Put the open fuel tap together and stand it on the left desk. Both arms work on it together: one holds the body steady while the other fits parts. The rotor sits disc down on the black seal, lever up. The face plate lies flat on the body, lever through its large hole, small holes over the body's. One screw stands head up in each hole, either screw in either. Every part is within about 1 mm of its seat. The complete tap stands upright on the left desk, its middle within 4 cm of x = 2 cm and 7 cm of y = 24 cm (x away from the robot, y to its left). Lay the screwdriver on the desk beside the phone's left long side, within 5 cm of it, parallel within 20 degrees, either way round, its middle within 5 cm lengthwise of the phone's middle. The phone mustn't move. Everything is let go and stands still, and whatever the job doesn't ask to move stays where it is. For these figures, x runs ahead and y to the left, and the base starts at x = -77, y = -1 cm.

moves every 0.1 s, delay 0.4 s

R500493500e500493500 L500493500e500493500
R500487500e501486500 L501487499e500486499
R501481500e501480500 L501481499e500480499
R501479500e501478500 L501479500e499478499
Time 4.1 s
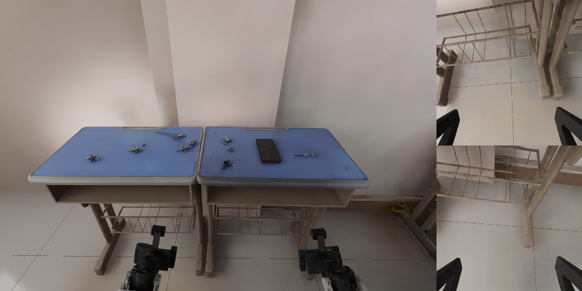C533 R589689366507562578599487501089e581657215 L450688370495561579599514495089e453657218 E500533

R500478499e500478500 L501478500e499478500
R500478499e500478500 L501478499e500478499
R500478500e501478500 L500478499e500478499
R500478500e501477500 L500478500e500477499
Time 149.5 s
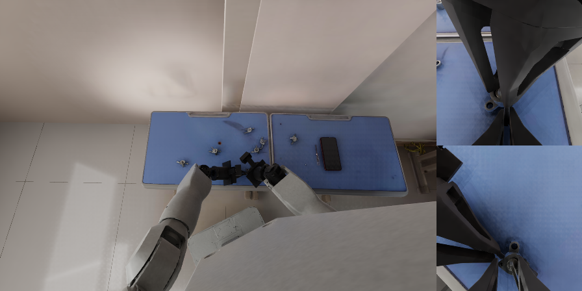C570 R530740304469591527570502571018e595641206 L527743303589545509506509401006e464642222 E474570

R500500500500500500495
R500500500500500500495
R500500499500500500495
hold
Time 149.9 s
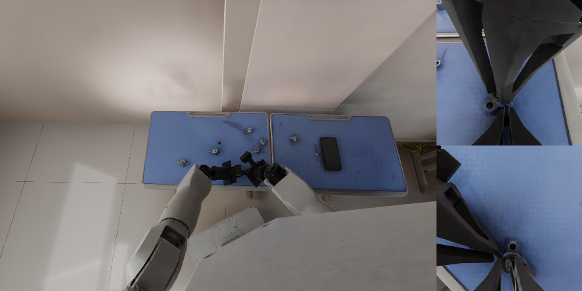C570 R531740305470591528570502571012e595641206 L527743303589545509506509401006e464642222 E474570

hold
hold
R501500500500496499500
R500500499500492499507
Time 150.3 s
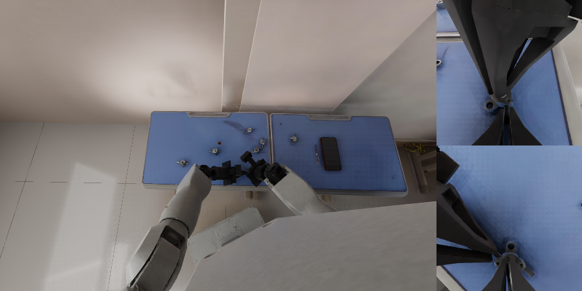C570 R531740305469591528570502571003e595641206 L527743303589545510506509401006e464642222 E474570

R499500498499490500500
R500500499499490500500
R501500500500494500500
R502500501
R501499502
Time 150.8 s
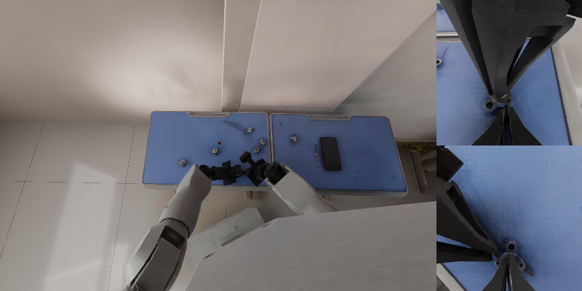C570 R530740305468591525565502576003e598641208 L527743303589545510506509401006e463642222 E474570

R501499502
R501499502
R501499502
R501499502
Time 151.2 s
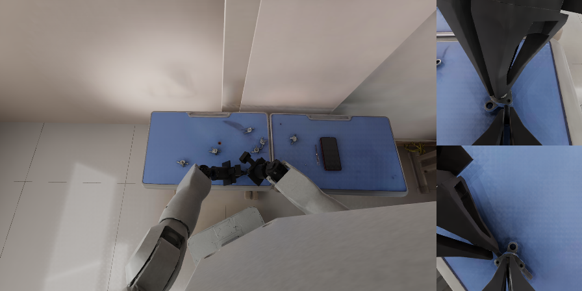C570 R530740305466591523560503580003e602640212 L527743303589545510506509401006e463642222 E474570

R501499501
R501499501500496500500
R500499500500493500500
R498499499500491500500
R500500497499491500500
R500500498499494500500
R500500498
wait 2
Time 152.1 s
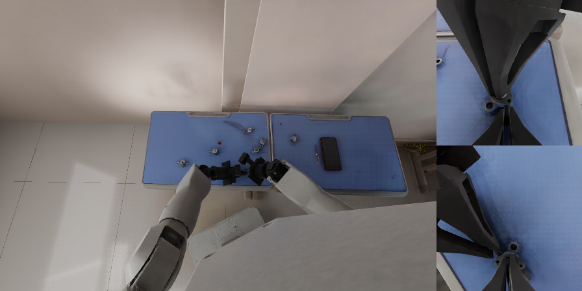C570 R530740305464591521552501585003e605640214 L527743303589545510506509401006e463642222 E474570

hold
hold
hold
R500500499499500500514
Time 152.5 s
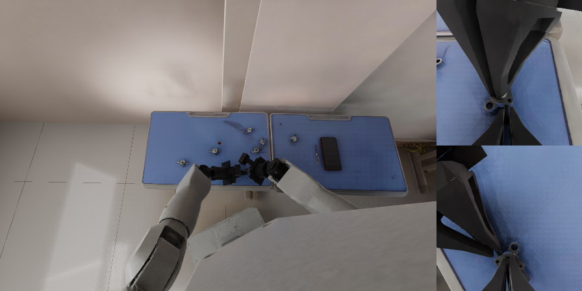C570 R530740305463591520550501587003e606640216 L527743303589545510506509401006e463642222 E474570

R500500499499500500507
hold
R498498500
R498498500
R499498500
hold
R500497501
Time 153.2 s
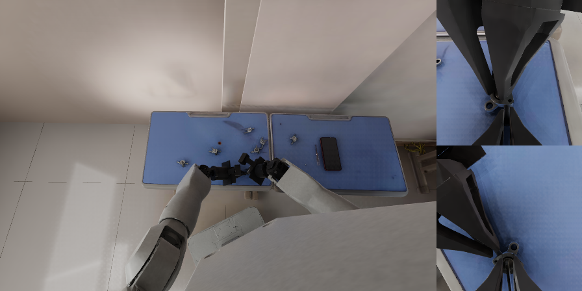C570 R530740305464591519550502587010e606640217 L527743303589545509506509401006e463642222 E474570

R500496501
R501495500
R501495500
R502495500500500500511
R502496500500500500511
R501497500500500500507
R501498500
R501498501
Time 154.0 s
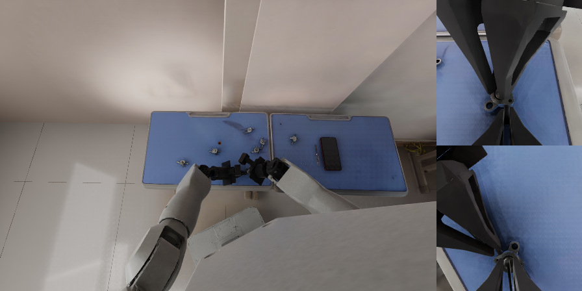C570 R530740305464591519550502587013e606640216 L527743303589545509506509401006e463642222 E474570

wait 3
R504489498
R509480496
R521478495501503501500
R531481494501507502500
R523489493500506501500e506491477
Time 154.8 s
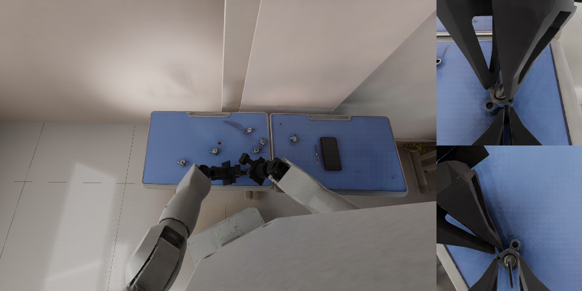C570 R530738304464591518550502587019e608639215 L527743303589545509506509401006e463642222 E474570

R516498499500510502507e489498477
R514502509501516505507
R510502513501520506505
R513503512501520504500
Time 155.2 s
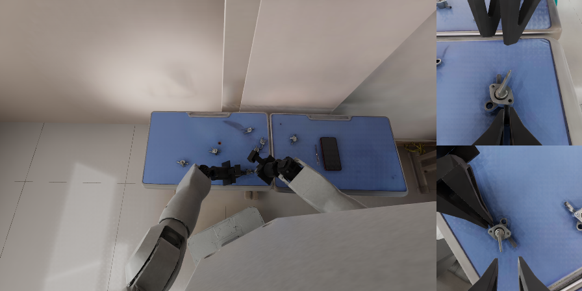C570 R539730304464591522554502584019e612636210 L527743303589545509506509401006e463642222 E474570

R514503512500520503500
R514504511499520503500
R513503513497521502500e458507490
R513503514496521501500e456508496
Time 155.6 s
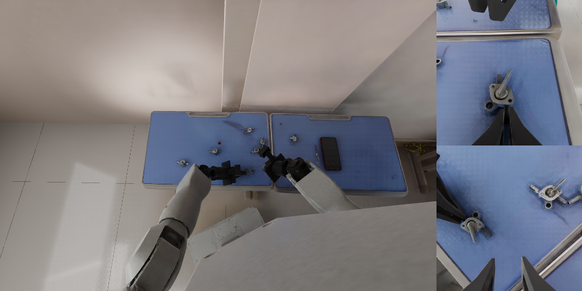C570 R547730310466588533573503568025e604636201 L527743303589545509506509401006e463642222 E474570

R509501517495520500500
R508501517493519500500
R508500518492518500500
R512500519491518500500
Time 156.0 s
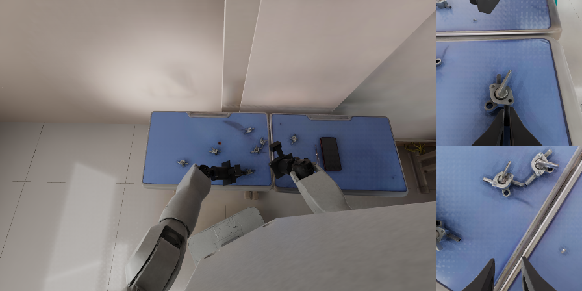C570 R556732313474589538588506547025e593638197 L527743303589545509506509401006e463642222 E474570

R510501517489517501500e475509525
R508501517488516501500e544504537
R508500518488514502500
R520500519485516501500e587496555
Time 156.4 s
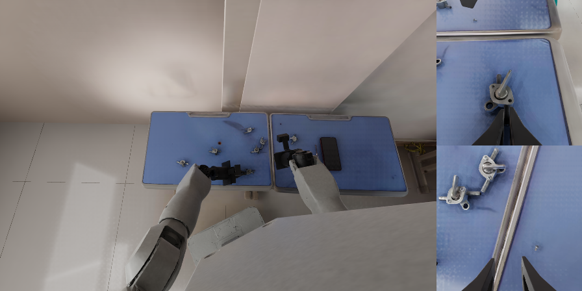C570 R564733320487594532598508518025e580642202 L527743303589545509506509401006e463642222 E474570

R534502518480519500500e587493563
R533503516478519501500e574492565
R527503514479517501500e559492560
R524503512480516502500e544493554
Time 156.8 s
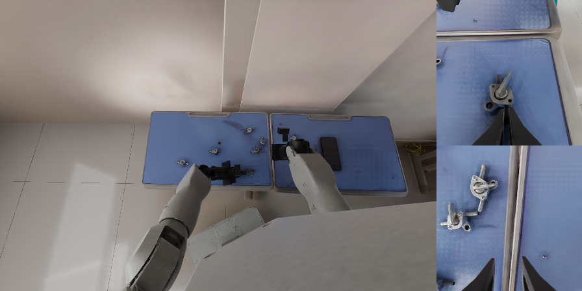C570 R561733325486596525599514501025e583644211 L527743303589545509506509401006e463642222 E474570

R522505509482514502500e533494545
R520504507487510501500e527493535
R513503504493505499500e522493524
R506503501498500497500
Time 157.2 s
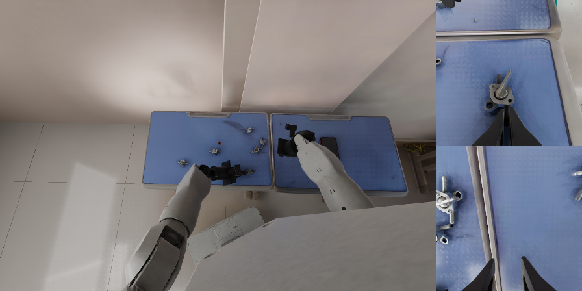C570 R567735327487598512598515485025e598643222 L527743303589545509506509401006e463642222 E474570

R502504498499498496500
R496506493498498498500e515494510
R497503496e515493510
R505500501
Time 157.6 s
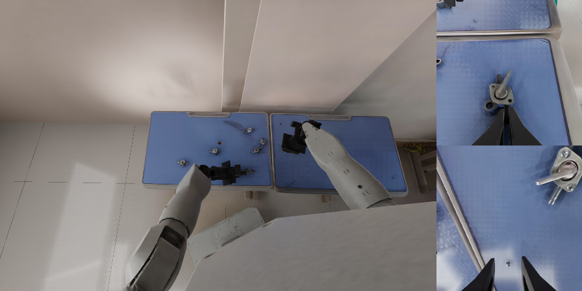C570 R573736329487599501596513475025e606642231 L527743303589545509506509401006e463642222 E474570

R511497508
R504499502
hold
hold
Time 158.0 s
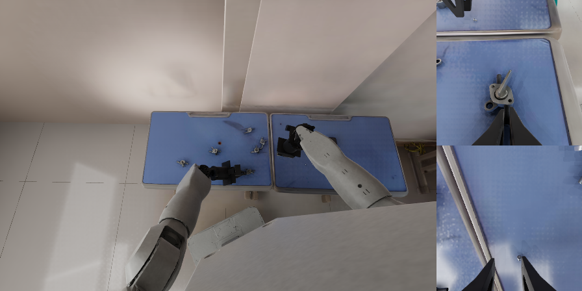C570 R570738326488599498597511477025e609640233 L527743303589545509506509401006e463642222 E474570

hold
R499499500e500499502
R497499502e505497505
R495498504501499500500e511494510
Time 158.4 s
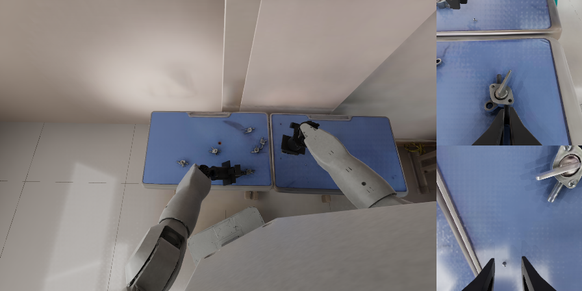C570 R572738327490599499597510477025e611640234 L527743303589545509506509401006e463642222 E474570

R494497506e517491515
R500495509501499501500e522488519
R503494510e525486521
R505496506e526484521
R508498503e525483520
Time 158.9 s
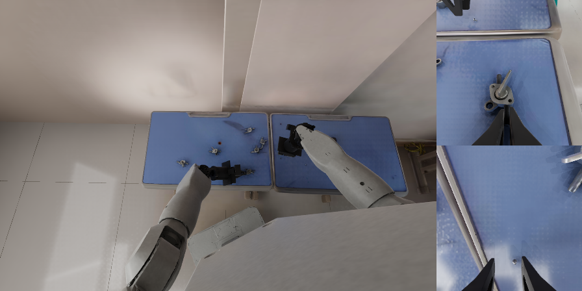C570 R568739325489599498597510478025e613639236 L527743303589545509506509401006e463642222 E474570

R509499501500501499500e523483518
R511498501e520485516
R510498502e515487513
R508498502500500499500e510491509
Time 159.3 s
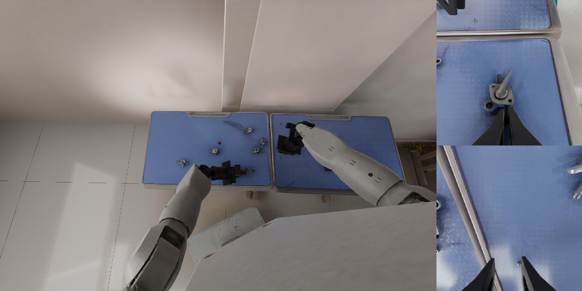C570 R568738326488599499597512478025e622634244 L527743303589545509506509401006e463642222 E474570

R504498502e504496505
R501497503
R500498502
hold
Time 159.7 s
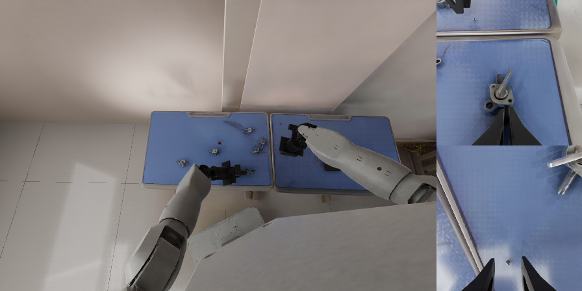C570 R572739326490599498597510478025e628629249 L527743303589545509506509401006e463642222 E474570

hold
hold
R499499501e501498502
R495499502e503495508
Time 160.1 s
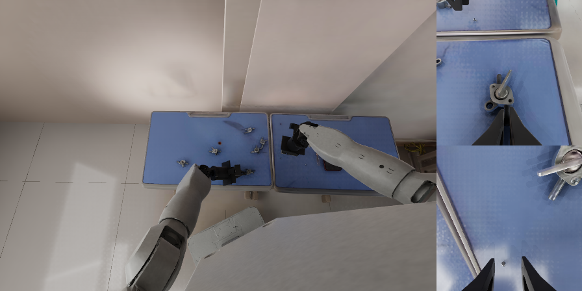C570 R572738327490599499597509478025e629628250 L527743303589545509506509401006e463642222 E474570

R490498503501499501500e507491517
R491497504e511486524
R498495508501499501500e514481529
R503495510e515479531
R509495510502501499500e514478529
R513495509e513479525
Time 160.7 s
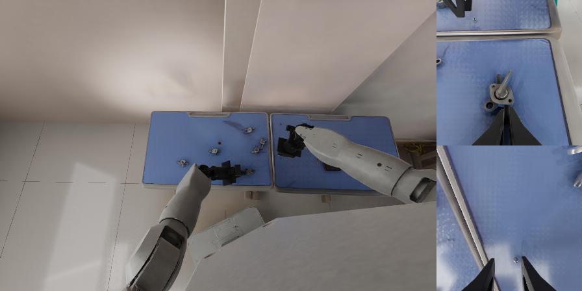C570 R568740324489599497597511478025e631626255 L527743303589545509506509401006e463642222 E474570

R514496506501501498500e511482519
R511497505e507488513
R505498505e503494506
R501498503
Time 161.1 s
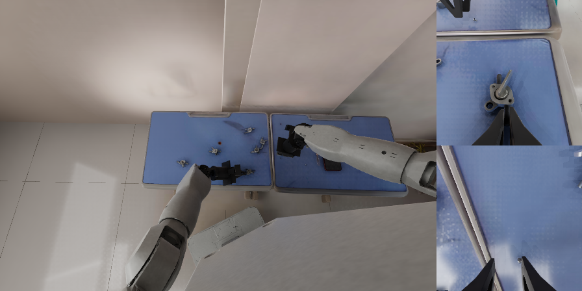C570 R569739326488599498597511477025e636620264 L527743303589545509506509401006e463642222 E474570

R498499501
hold
hold
hold
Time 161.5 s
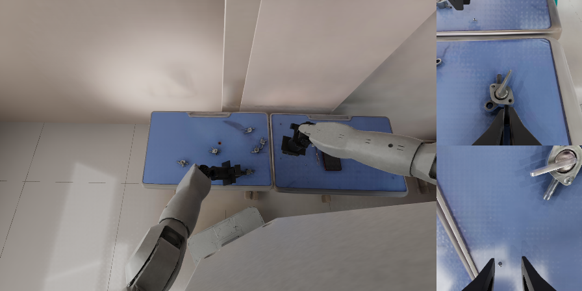C570 R573738327491600499597508477025e638616268 L527743303589545509506509401006e463642222 E474570

hold
R498501498499499499492
R496503497499497498492
R494504497499496498495
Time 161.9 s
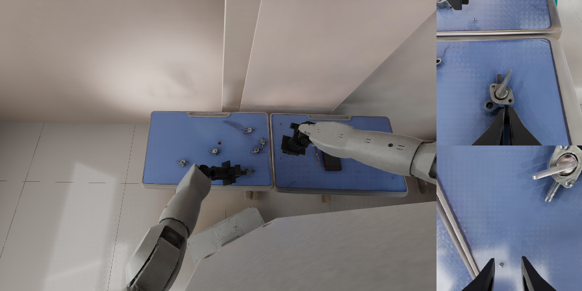C570 R573738327491600499597509477025e638616269 L527743303589545509506509401006e463642222 E474570

R494504497499496498500
R498502499499497498500
R498502499499497498500
R498503499499497498500
R498502499
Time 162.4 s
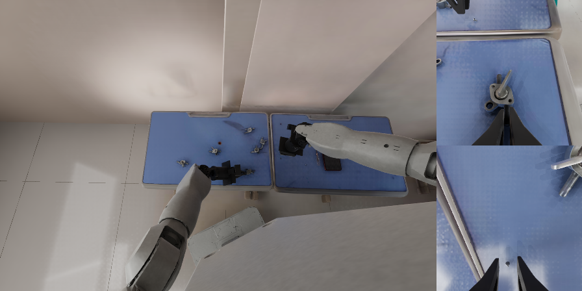C570 R571739326492600497598508480017e637617269 L527743303589545509506509401006e463642222 E474570

R499501498500498499500
R501501498500498498500
R502502497499498497500e499497507
R501502498e498497508
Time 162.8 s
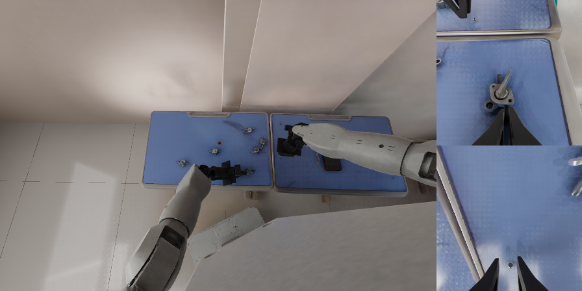C570 R569741325493600496598506483017e635618270 L527743303589545509506509401006e463642222 E474570

R501499503
R502498506
R502498503
R502499502
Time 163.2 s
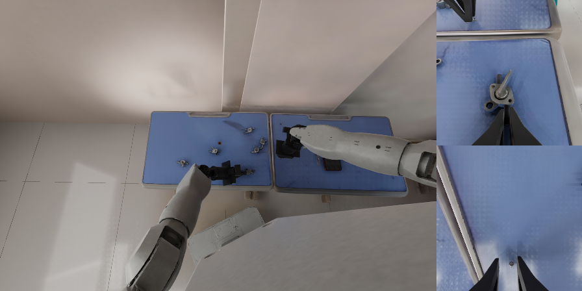C570 R568743321496600494599504486017e634619270 L527743303589545509506509401006e463642222 E474570

R502499502
R502499502
R502499501
hold
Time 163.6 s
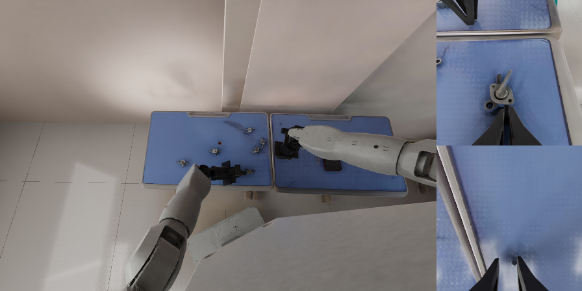C570 R568742322496600494599504486017e633619271 L527743303589545509506509401006e463642222 E474570

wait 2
R502498502
R503497504500501501500
R504496506
R505496505501501501500
R502499501
R499501498500499500500
R497502497
R496502496499499499500
R498502496
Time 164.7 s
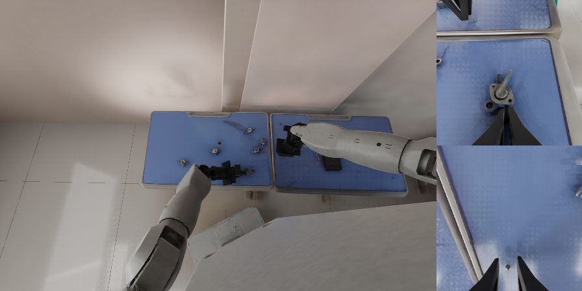C570 R570741325495600495599504485017e634618272 L527743303589545509506509401006e463642222 E474570

R498501498
R497500499
hold
R498500499
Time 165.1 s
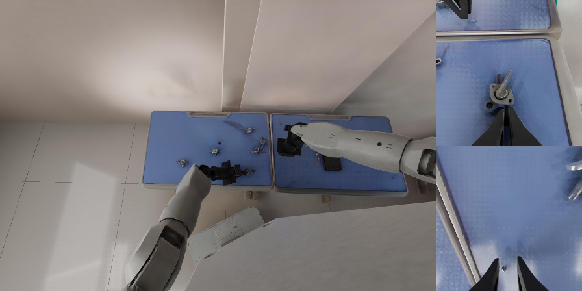C570 R571742325497600495599502485017e634618272 L527743303589545509506509401006e463642222 E474570

hold
R498500499
hold
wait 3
R499500498
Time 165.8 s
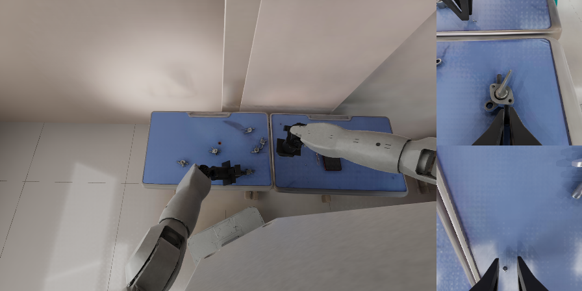C570 R570742325497600495599503485017e634618272 L527743303589545509506509401006e463642222 E474570

R498502496499499499500
R498502496
R498500498
hold
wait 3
